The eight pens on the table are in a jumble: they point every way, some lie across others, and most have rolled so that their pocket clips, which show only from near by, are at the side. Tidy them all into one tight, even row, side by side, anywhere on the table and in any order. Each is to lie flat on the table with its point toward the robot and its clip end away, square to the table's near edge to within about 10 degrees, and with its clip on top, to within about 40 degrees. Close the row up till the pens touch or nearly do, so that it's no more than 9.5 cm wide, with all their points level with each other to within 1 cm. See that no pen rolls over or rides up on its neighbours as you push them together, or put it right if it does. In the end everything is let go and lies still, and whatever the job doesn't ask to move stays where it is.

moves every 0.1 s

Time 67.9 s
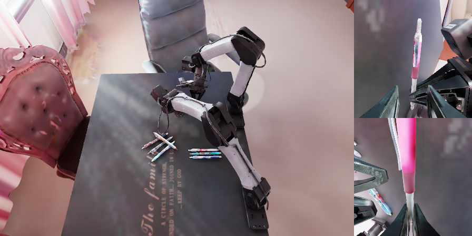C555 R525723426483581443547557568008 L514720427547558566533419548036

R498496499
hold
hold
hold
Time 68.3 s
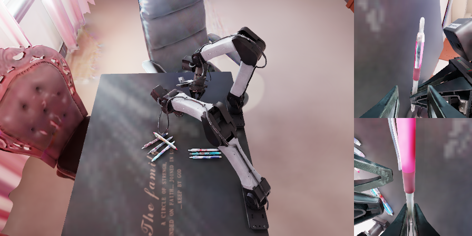C555 R525723425482580443546558567008 L514720427547558566533419548036

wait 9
L504503505
L507505511
L510509514
L510512515
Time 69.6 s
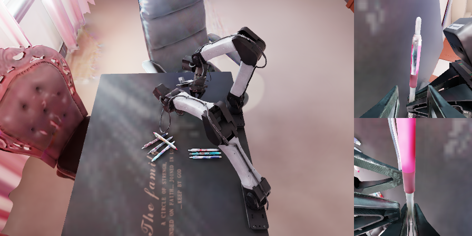C555 R525722425483580443546558567008 L516722430547558566533419548036

L505509510
R498500501 L503505505
R498500501 L503502502
R498500501 L503501501
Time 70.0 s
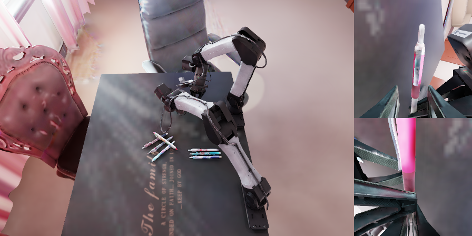C555 R525722425483580443546558567008 L517723432546558567533419548036

R498500501 L503501501
R498500501 L503501501
R498500501 L503500501
R498500501 L503500500
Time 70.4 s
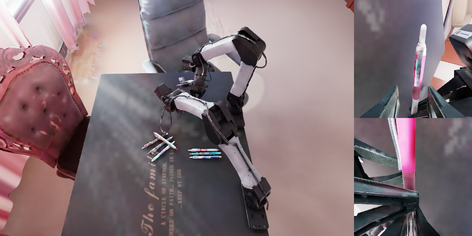C555 R525722425483580443546558567008 L517723432546559567533419548036

R498500501 L503500500500500500471
L503499500500500500471
L500497500500500500485
L497498497
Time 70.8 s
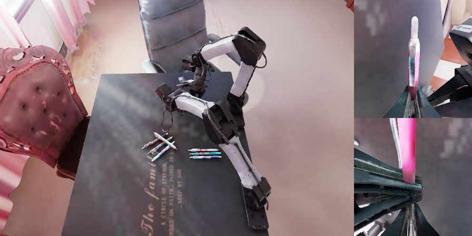C555 R525723426483581444546557568008 L518724433547558567534418547008

L497499497
L497498497
L497498498
L497498498
R499500499499500500518 L497498498
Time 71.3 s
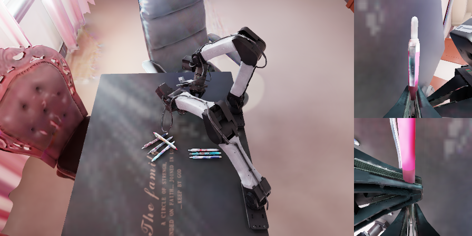C555 R525722426483581443546558568011 L518724432547559566533419548008

R500500499499500500518 L497498499
R500501499499500500512 L498497500
R501501500 L499495504503501501500
L499494504504501501500
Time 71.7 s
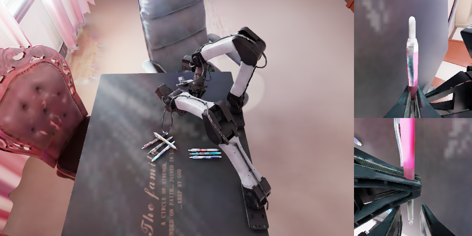C555 R525722425482580443546558567025 L518725431546561565532421552008

L499494504504501501500
R503493506 L500495504504501501500
R505484512 L500495504504501501500
R508474519 L500496503503501500500
R513469520499499497500 L501497502
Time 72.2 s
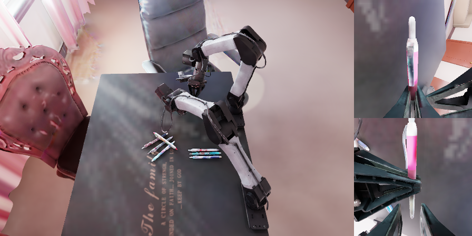C555 R523716431477580444544559568025 L517724432546559566533419550008

R516479511499498495500 L502496490498499501500
R518491500498497493500 L502495479494497502500
R518501493497497492500 L503493465490494504500
R516503495498498492500 L502488457487492506500
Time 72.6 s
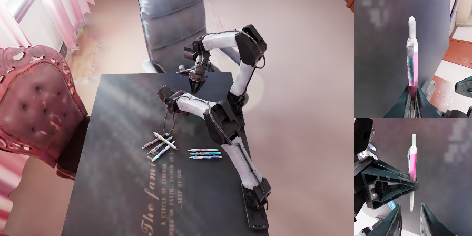C555 R524712433477579443543560567025 L521724426547562563531422554008

R514503496499498493500 L499486455487490508500
R513504497499499493500 L496489453485489508500
R510504497499499494500 L496497450482488508500
R507503498499500495500 L497502453482488506500
